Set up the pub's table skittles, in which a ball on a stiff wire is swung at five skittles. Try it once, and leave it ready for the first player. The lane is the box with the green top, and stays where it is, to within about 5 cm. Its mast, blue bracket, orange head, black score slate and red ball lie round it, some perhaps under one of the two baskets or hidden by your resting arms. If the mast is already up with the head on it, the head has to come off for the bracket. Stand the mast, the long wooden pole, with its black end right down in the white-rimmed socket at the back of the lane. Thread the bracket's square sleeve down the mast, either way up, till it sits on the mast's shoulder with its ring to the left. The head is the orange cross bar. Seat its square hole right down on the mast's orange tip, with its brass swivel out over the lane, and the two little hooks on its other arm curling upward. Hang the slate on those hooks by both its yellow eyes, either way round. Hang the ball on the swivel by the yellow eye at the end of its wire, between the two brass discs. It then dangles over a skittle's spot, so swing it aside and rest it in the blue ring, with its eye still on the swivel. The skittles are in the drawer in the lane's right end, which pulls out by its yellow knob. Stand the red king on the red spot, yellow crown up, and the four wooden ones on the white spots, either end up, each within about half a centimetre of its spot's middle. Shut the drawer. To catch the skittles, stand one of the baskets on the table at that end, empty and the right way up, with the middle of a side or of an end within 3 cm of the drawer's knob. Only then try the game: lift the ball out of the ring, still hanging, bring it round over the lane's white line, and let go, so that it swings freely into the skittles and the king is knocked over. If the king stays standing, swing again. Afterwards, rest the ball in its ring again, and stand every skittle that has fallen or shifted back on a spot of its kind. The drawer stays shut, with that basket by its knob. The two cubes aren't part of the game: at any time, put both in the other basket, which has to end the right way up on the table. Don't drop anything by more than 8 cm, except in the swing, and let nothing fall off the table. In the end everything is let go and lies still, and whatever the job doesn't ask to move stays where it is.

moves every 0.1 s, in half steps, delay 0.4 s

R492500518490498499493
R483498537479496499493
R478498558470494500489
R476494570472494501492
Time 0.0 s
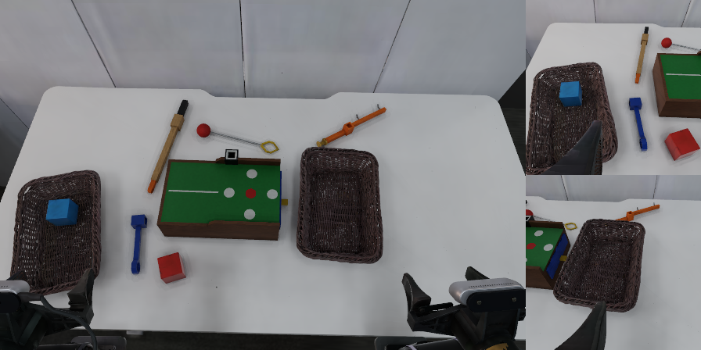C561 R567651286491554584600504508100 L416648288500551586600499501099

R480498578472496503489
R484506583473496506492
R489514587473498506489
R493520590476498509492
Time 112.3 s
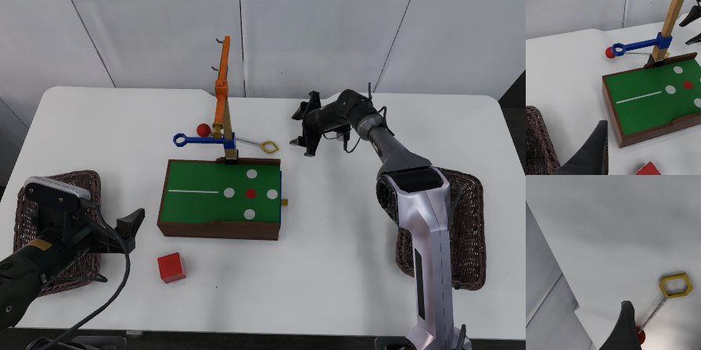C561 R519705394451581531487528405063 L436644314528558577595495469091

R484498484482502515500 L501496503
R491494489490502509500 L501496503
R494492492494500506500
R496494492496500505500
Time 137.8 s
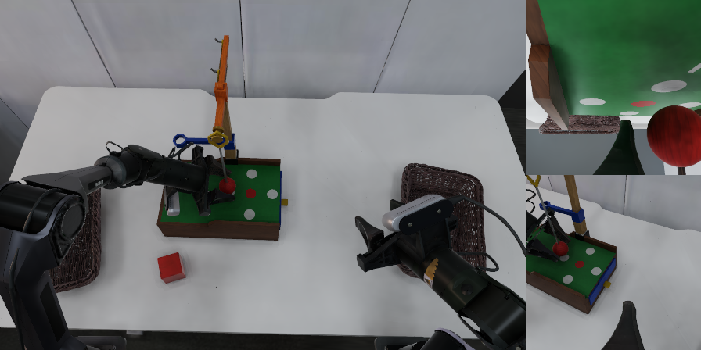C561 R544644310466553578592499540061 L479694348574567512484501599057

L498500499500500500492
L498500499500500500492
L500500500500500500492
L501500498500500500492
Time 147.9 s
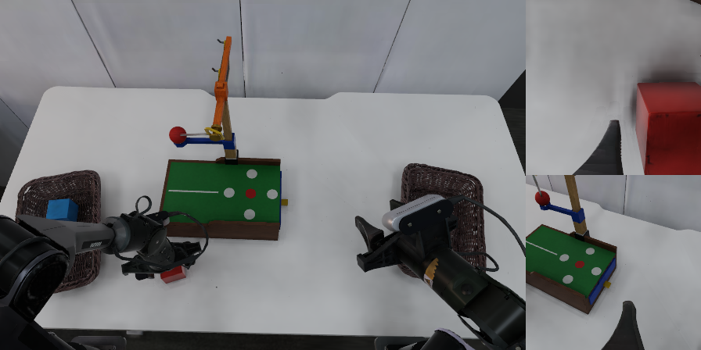C561 R544644310466553578592499540061 L445716306499600499596501529075

hold
hold
L502500501501500498460
L502500501501500498460
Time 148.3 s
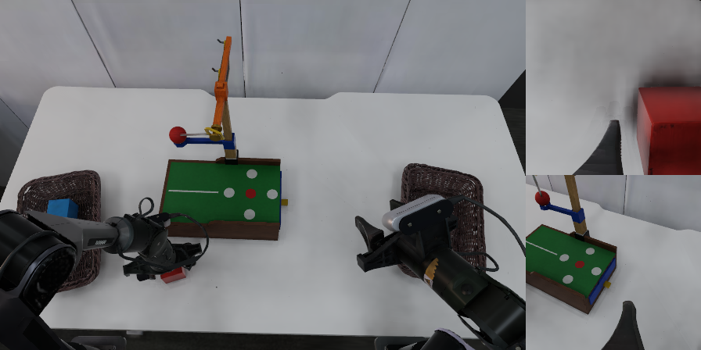C561 R544644310466553578592499540061 L445717306499600499596501529075

L500500500501500498460
L500500500500500500460
L500500500500500500460
L500500500500500500460
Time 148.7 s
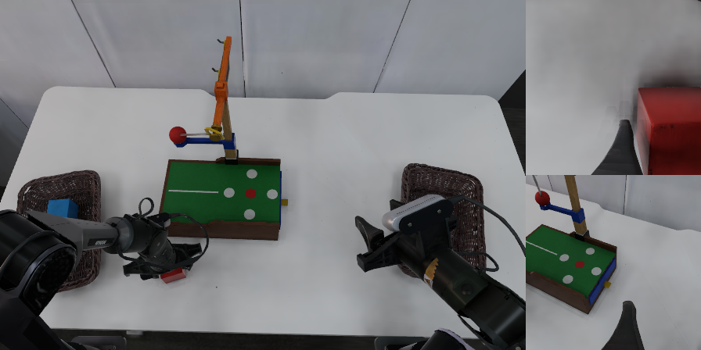C561 R544644310466553578592499540061 L445717306500600499596501529049

hold
hold
hold
hold
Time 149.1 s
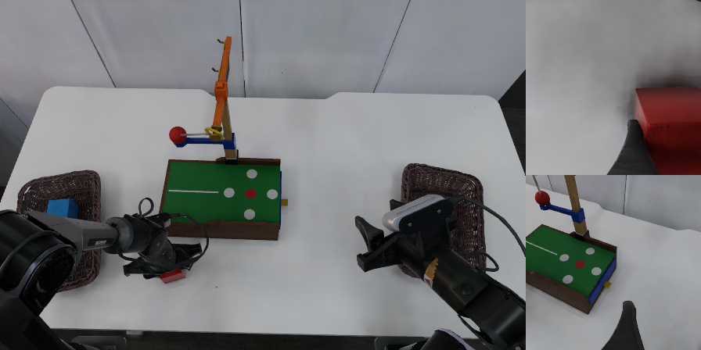C561 R544644310466553578592499540061 L445717306500600499596500529049

L500476500
L500452500
L483424513503496499490
L464408524503494499490
L430410539507488498490
L404418546509486499490
L387426540508484501490
L381430533510486501490
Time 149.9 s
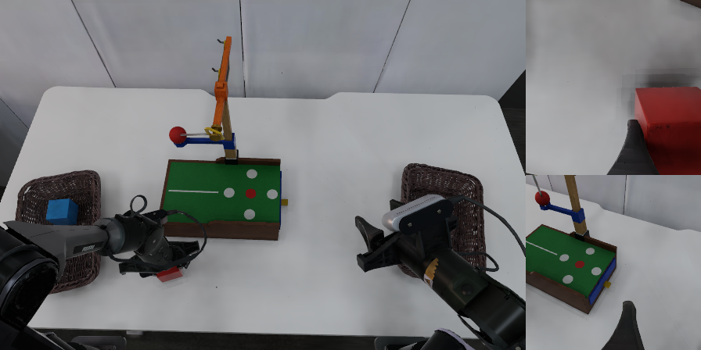C561 R544644310466553578592499540061 L442709307500600500595500530049

L376444530506486502490
L373458531503488503490
L369476531499490504490
L364488532497492503490
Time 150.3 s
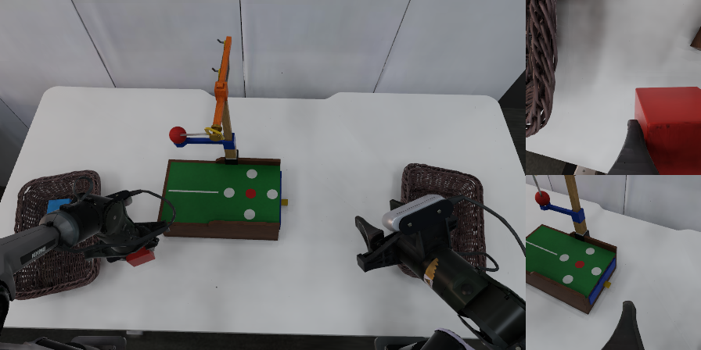C561 R544644310466553578592499540061 L425697313500600504592498539049

L361500523493492502490
L361506512492492499490
L389524503494494498490
L418542498
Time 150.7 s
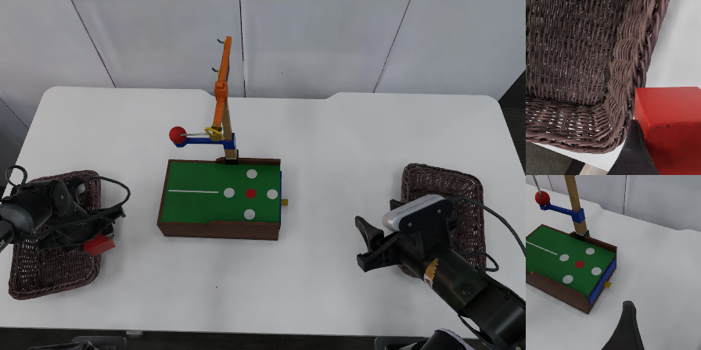C561 R544644310466553578592499540061 L404693318498600504589500546049

L456554500
L476558509
L489556509
L494554506
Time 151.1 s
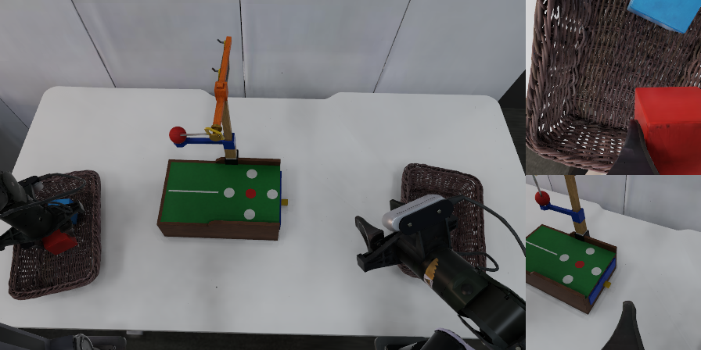C561 R544644310466553578592499540061 L385698317500600498587501550049

L496542505
L496530505
L496514505
L496504505
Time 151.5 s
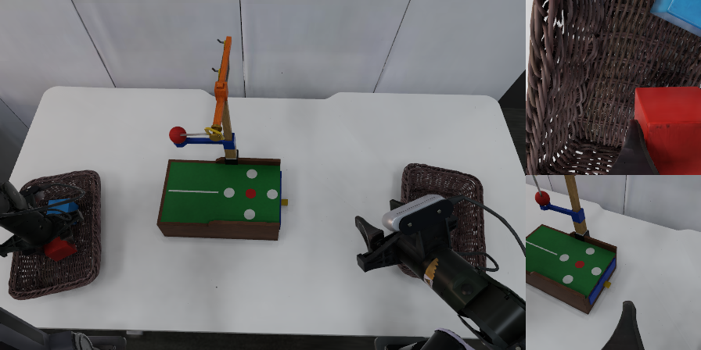C561 R544644310466553578592499540061 L383708318500600499587500548049

L497500503
L497498503
L497498503500498500522
L497498501500498500522
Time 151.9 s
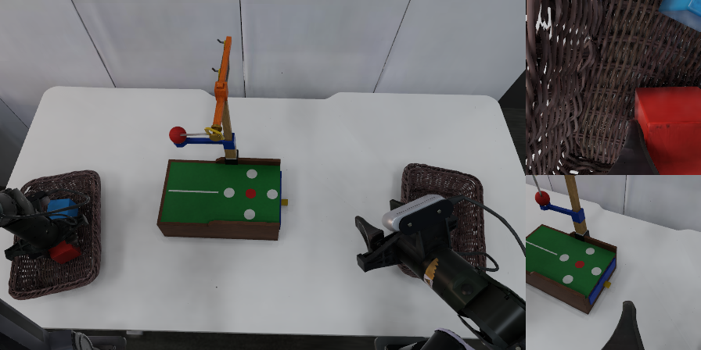C561 R544644310466553578592499540061 L383712318500600499587500549049

L497498501500498500518
hold
hold
hold
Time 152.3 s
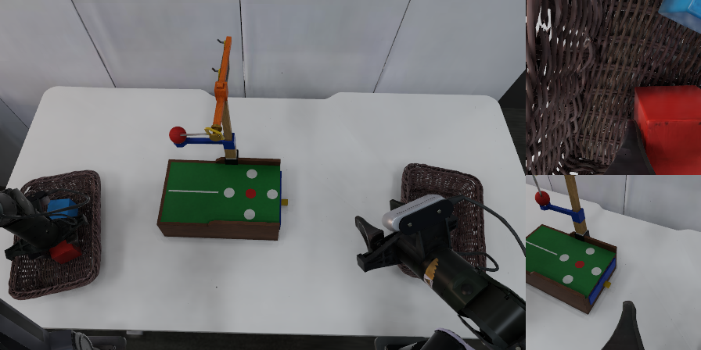C561 R544644310466553578592499540061 L382712318500600499587500549068

hold
hold
hold
hold
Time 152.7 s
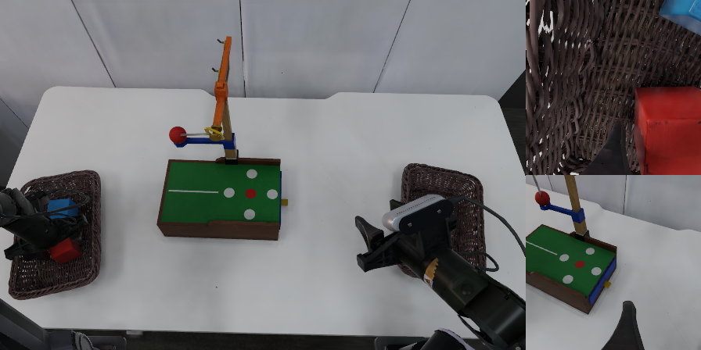C561 R544644310466553578592499540061 L382712318500600500587500549069

hold
R492504510496496492500 L499476502
R485508518493492483500 L499452502
R473514531488484468500 L510422508505506504500
R465516541486478461500 L522402516510512508500
R459530552479472455493 L547392529523524512500
R455542557476466454493 L569390538533534515500
R452556560473462455492 L587392536541542516500
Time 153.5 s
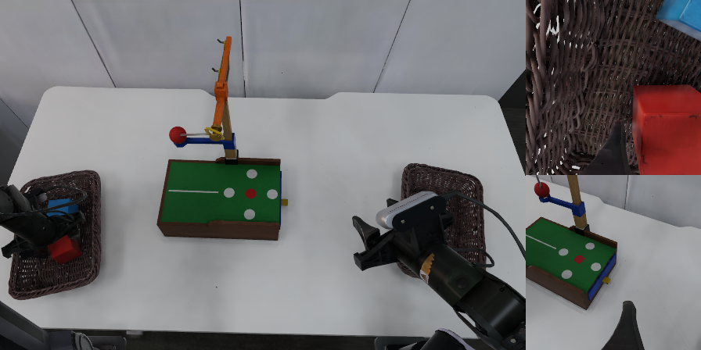C561 R542645312468558575590493544061 L382706319500600500587500550069

R452564562471458456500 L595396526544544515500
R452574562470456463495 L600398517546544514500
R454580560469454466500 L602398509549544512500
R456586561471452473494 L602398497550544509500
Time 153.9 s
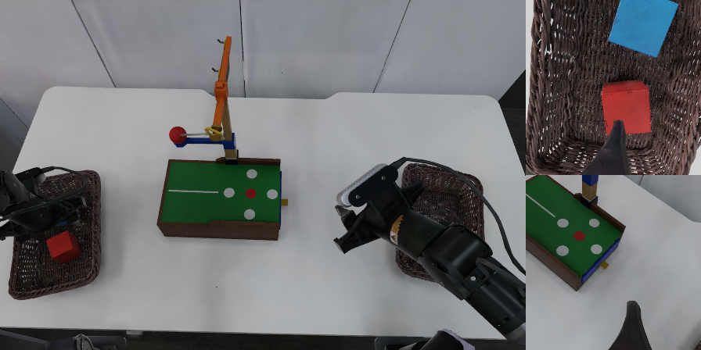C561 R534651321473574561576478561053 L391688325494598517593499537069

R457594559470450477496 L604398487553544505500
R460600554470450483500 L600402473554544503500
R464606551470452488500 L599404464552544501500
R469600542475456494500 L588414458549542498500
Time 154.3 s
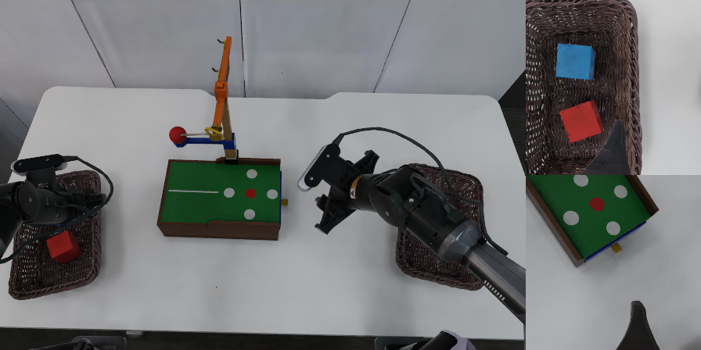C561 R527663331477587543556476579048 L406673327495591540599499516069

R473596535477460499500 L577422454546540496500
R480582527480466502500 L561438457539534496500
R484570522482470502500 L554450459534530495500
R487556514486478504500 L541462465527524494500
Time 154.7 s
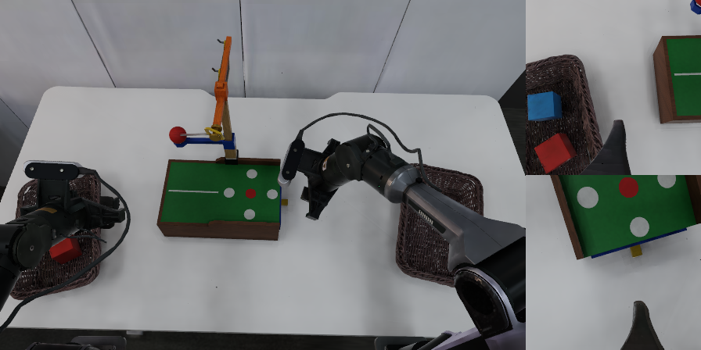C561 R520682341477595519527487596045 L424656322509574567599498489069

R490544511488482504500 L531468470523518495500
R494526504492490504500 L518480483516512497500
R497512501495494503500 L511488493511506499500
L504496499506504500500
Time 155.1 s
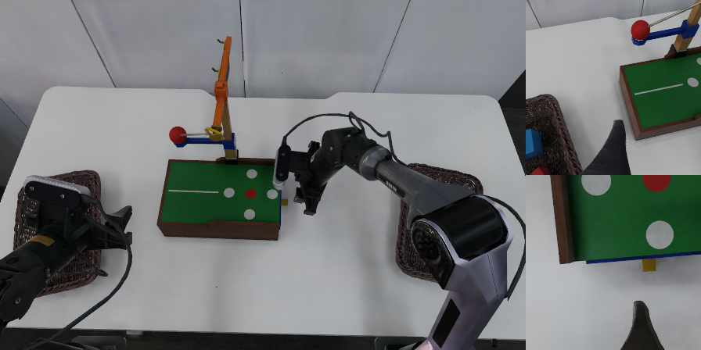C561 R518695346475596507510495599045 L432647315523560577596499472069

L504496499
L502496501
L500494500
L500496500
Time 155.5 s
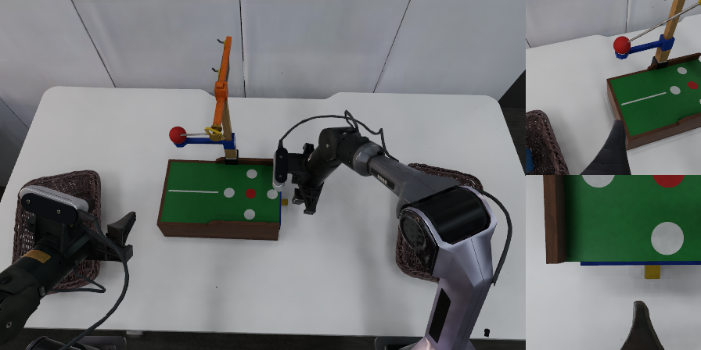C561 R517698346474596504505497600045 L435644313527555579595499468069

hold
hold
hold
hold
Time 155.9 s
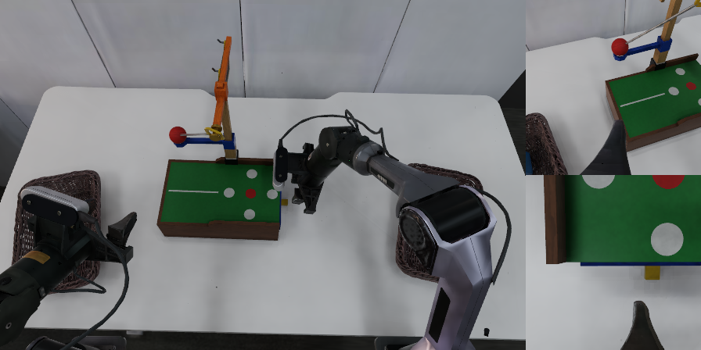C561 R517698346473596503505499600045 L435644313528553580594500467069

R492516499
R485534499
R483548501
R481550500
R482546498
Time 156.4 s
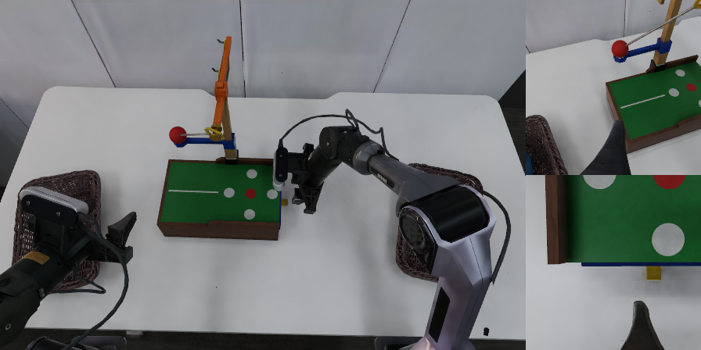C561 R517699346473596502505499600045 L435644313529553580594500467069

R487532495
R489526496
R489524496
R489524494
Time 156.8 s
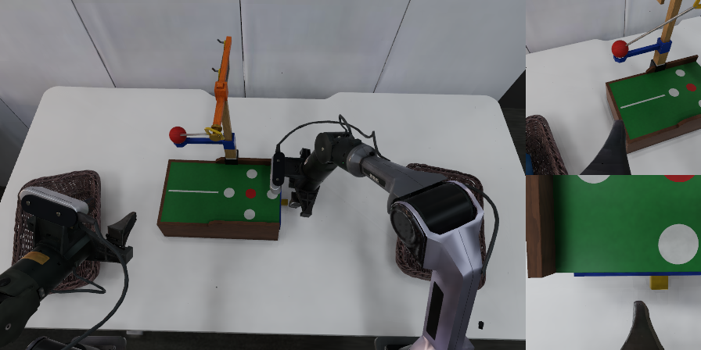C561 R515706347473596501506500600045 L435644313529553580594500467069

R491522495
R491522495
R491522495
R491522495
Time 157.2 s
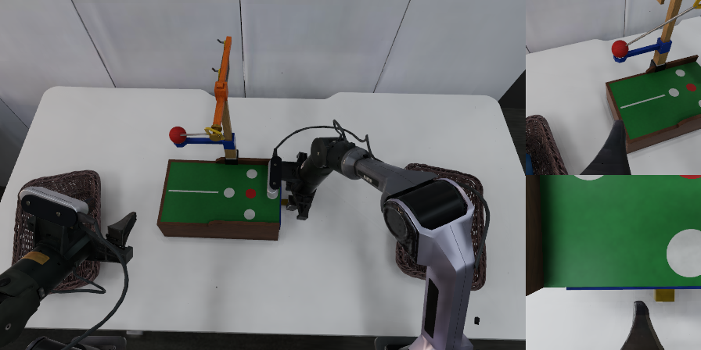C561 R514710347473596501506500600045 L435644313529553580594500467069

R492518493
R494512494
R494506494
R496506494
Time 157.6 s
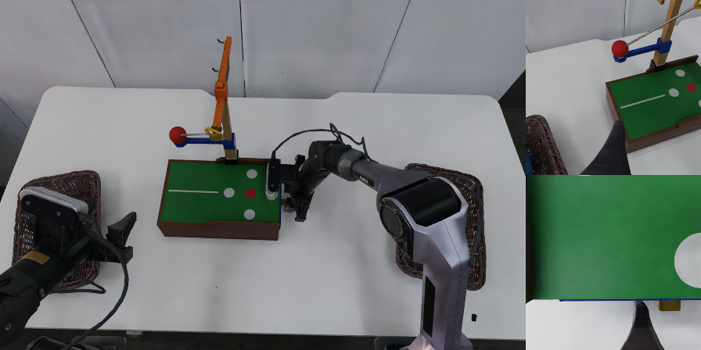C561 R513712347473596501506500600045 L435644313529553580594499467069

R496506494
R496504494500498500492
R497504495500498500492
R499504496500500500485
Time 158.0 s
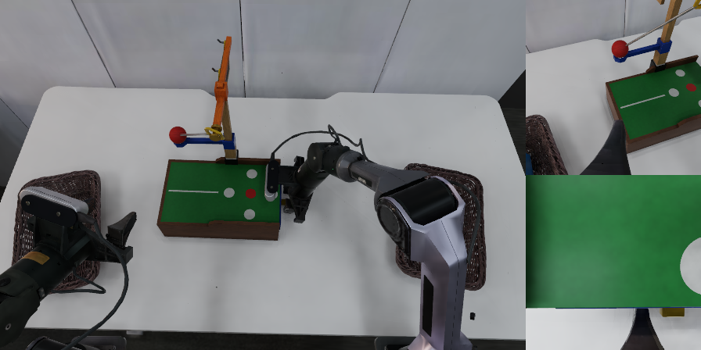C561 R513713347473596501506500600045 L435644313529553580594499467069

R499502497500500500485
R498500499500500500485
R500498500500500500485
R500498500500500500487
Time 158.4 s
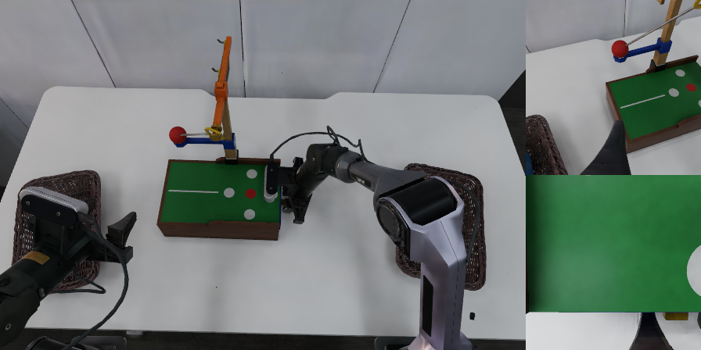C561 R513714346473596501505500600033 L435644313529553580594499467070

R500500500500500500489
R500500500500500500493
R501500498500500500493
R501500498500500500493
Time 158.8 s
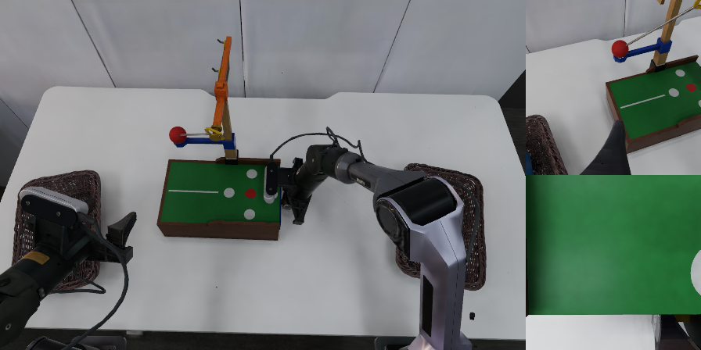C561 R512714346473596502505499600016 L435644313529553580594499467070

hold
hold
hold
R517500499500500500484
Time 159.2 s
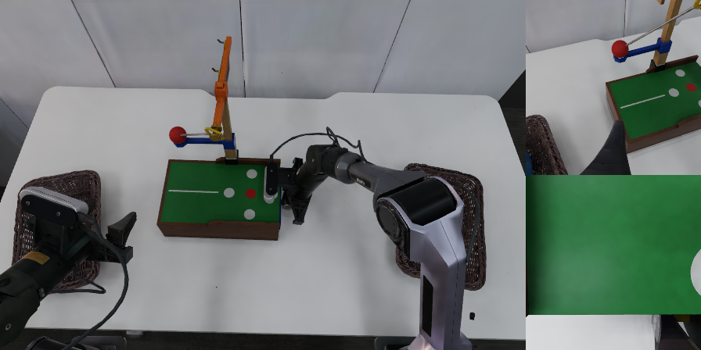C561 R512714346473596502505499600016 L435644313529553580594499467070

R534498499
R565500497
R586500495
R601500496
R605500496
R605500496498500499490
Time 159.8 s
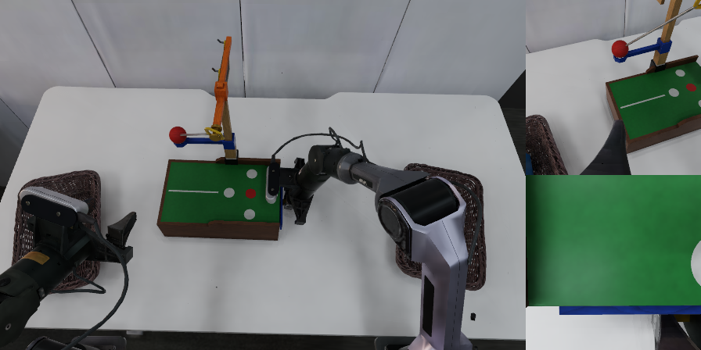C561 R514714346472596502505499600016 L435644313529553580594499467070

R603500495
R604500493
R608500494
R601500494
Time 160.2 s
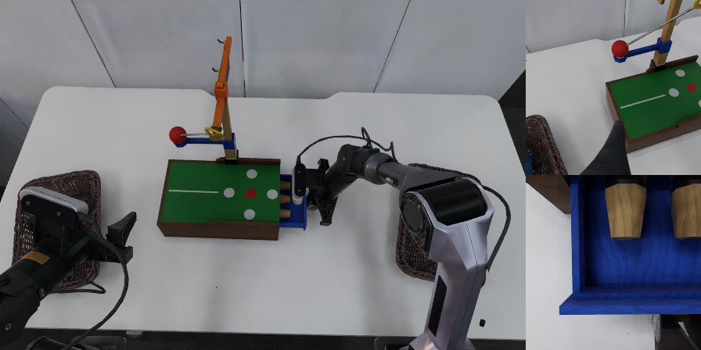C561 R531714345472596502505499600016 L435644313529553580594499467070

R595500494
R576500494
R559498495
R547498497
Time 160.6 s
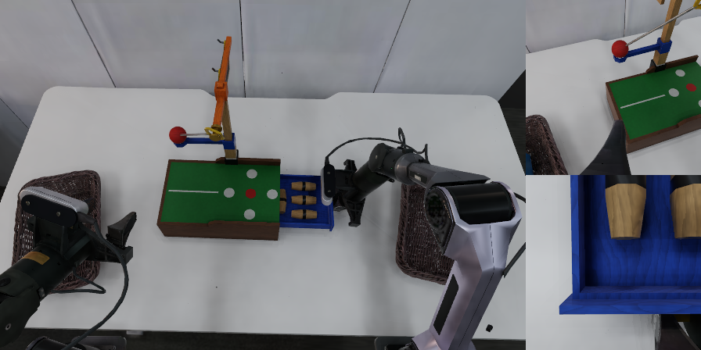C561 R547714345472596502505499600016 L435644313529553580594499467070

R544500496
R531500496
R520498498
R518498498
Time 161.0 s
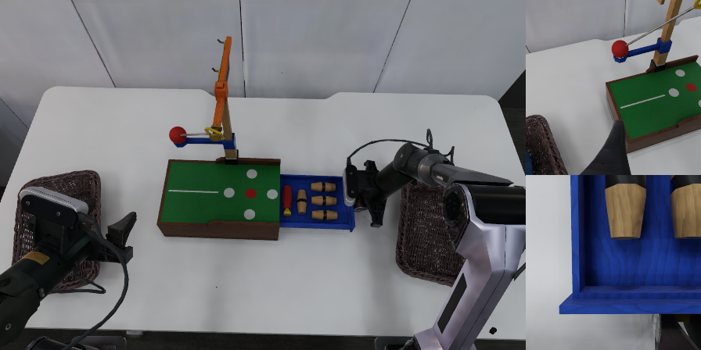C561 R557714344472596502505499600016 L435644313529553580594499467070

R518498498
R518498498499500497524
R518498498499500497524
R515498499499500497519
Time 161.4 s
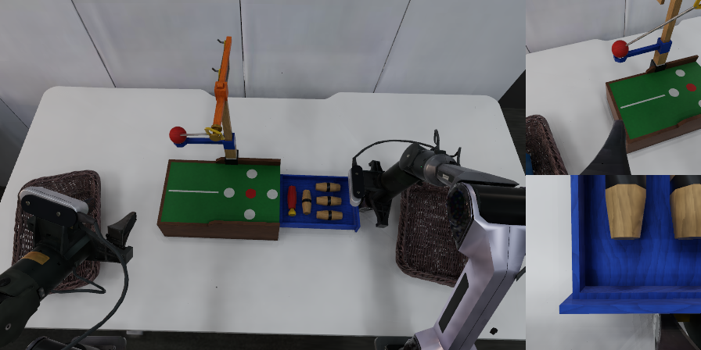C561 R559714344472596502505499600016 L435644313529553580594499467070

hold
R497498503
R495498503
R496498505
R497498503
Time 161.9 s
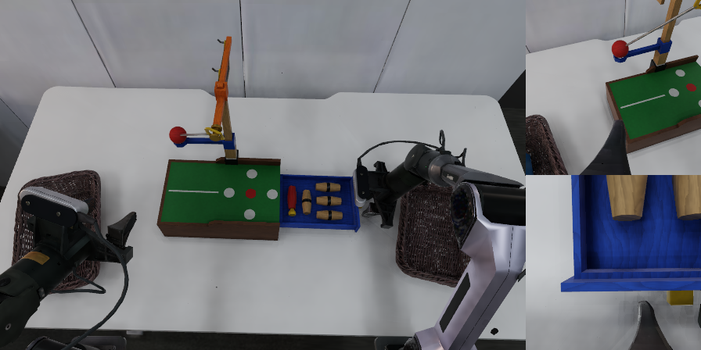C561 R562714343473596501506501600039 L435644313529553580594499467070

R497498503
R497498503
R499498504
hold
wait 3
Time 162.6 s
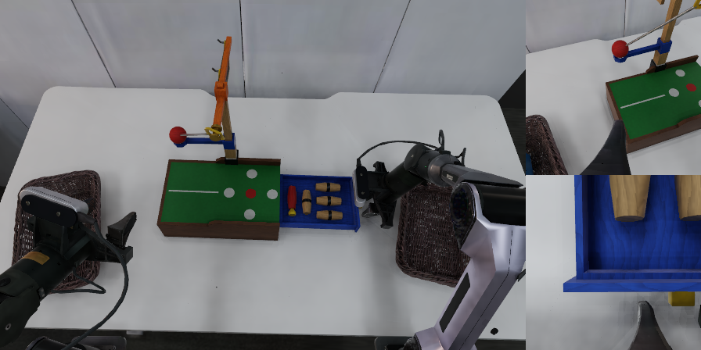C561 R561714343473596501505500600039 L435644313529553580594499467070

R500474500
R498448499
R495422496497510501500
R492408493493520502500
R489436490484542503500
R485464489479560506500
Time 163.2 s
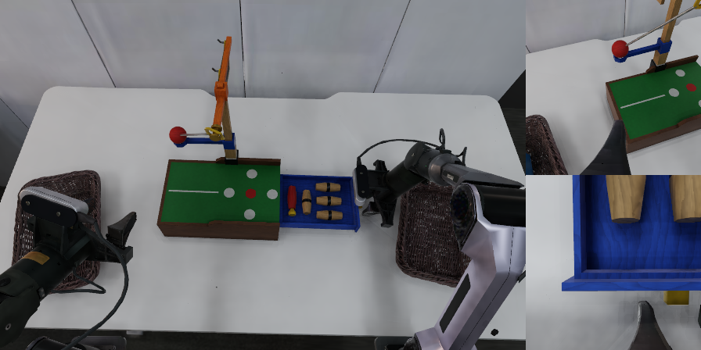C561 R561711344473596502505499600039 L435644313529553580594499467070

R485490489475572506500
R485496489475576506500
R485498489474578508500
R484500486474578508500
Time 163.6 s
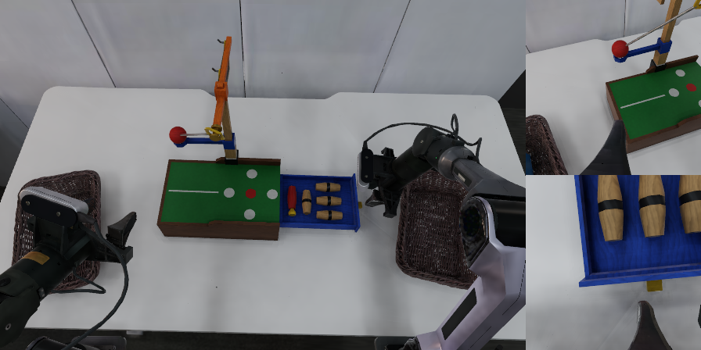C561 R560699344472596503523504597039 L435644313529553580594499467070

R482500485473578510500
R480500485473578510500
R479500487473578510500
R481500487474578508500
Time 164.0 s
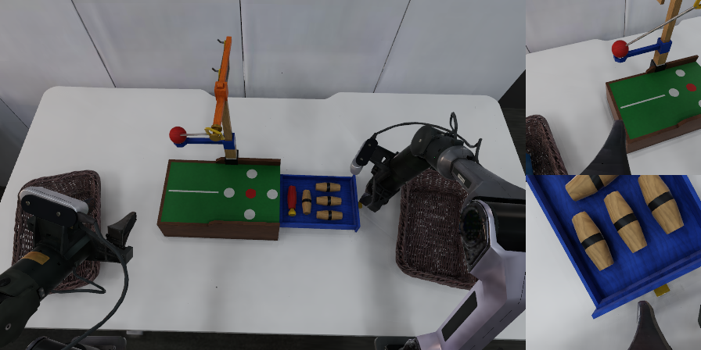C561 R558697343472596503561516578039 L435644313529553580594499467070

R481500487472578507496
R483500488472578507500
R483502488472578507500
R481502487471578509500
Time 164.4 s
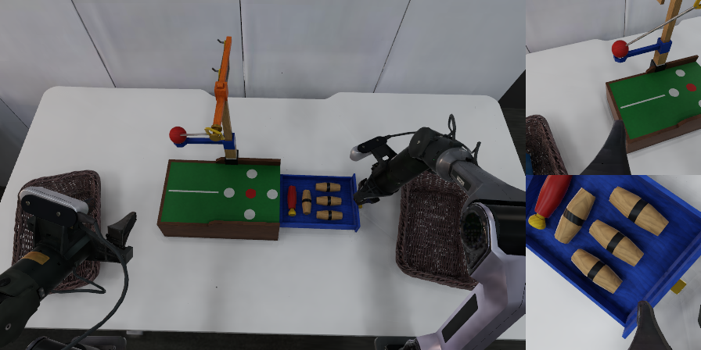C561 R556697342469595502586527543039 L435644313529553580594499467070

R481500487471578509500
R483500488472578507500
R483500488472578507500
R483500488472578507500
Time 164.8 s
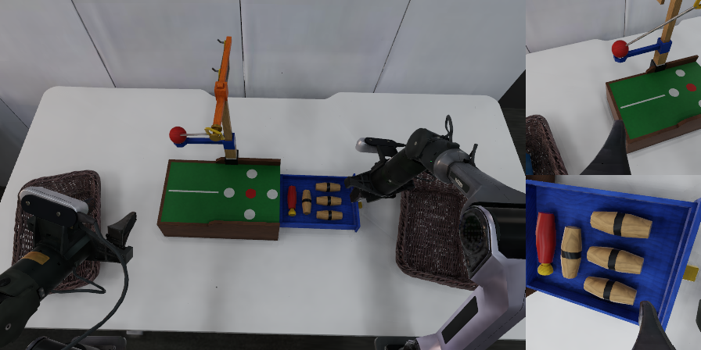C561 R554696341468595502595532505036 L435644313529553580594499467070

R484502486472578507500
R484502486472578507500
R484502486470578509500
R485500489470578509500
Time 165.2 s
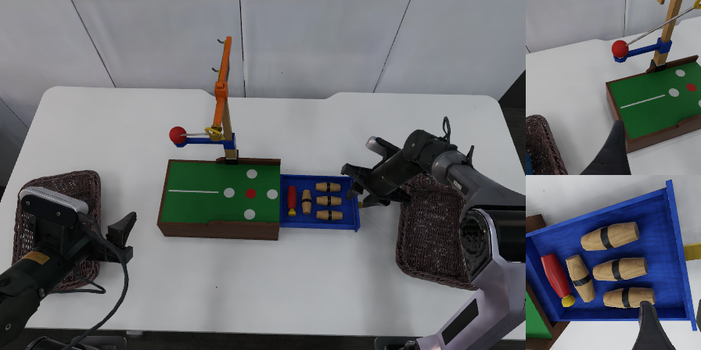C561 R551695339466594502584531456036 L435644313529553580594499467070

R484500490470576507500
R485502489470576507500
R486502487472572507500
R486502487475568506500
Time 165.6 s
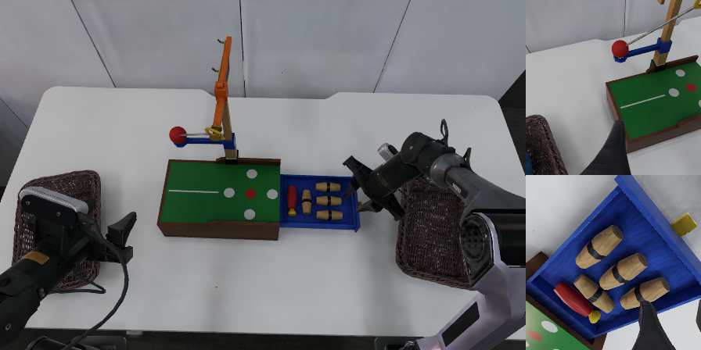C561 R549695338465594502561525425036 L435644313529553580594499467070

R487502489477558505500
R488502492479550506500
R492504493484540505500
R494504492486532504500
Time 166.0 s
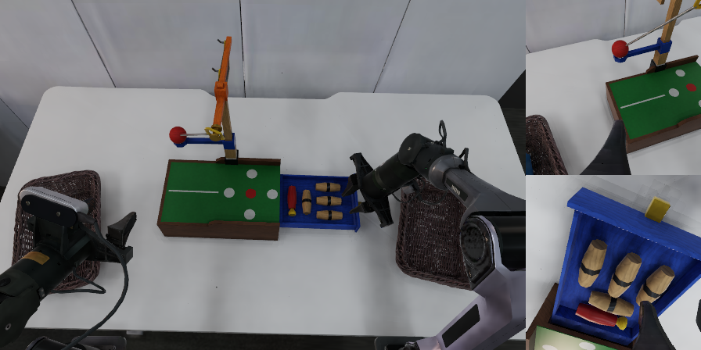C561 R547694336463593502522511403036 L435644313529553580594499467070

R496504494490522503500
R496506494495512503500
R496506494497506501500
R497506495
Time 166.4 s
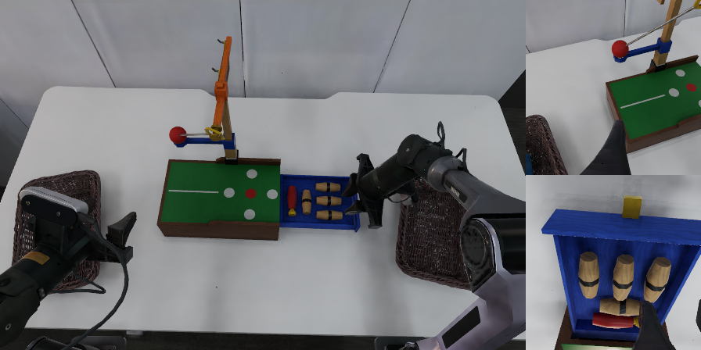C561 R546694336463593502499502400036 L435644313529553580594499467070

R497506495
R499506496
R499504497
hold
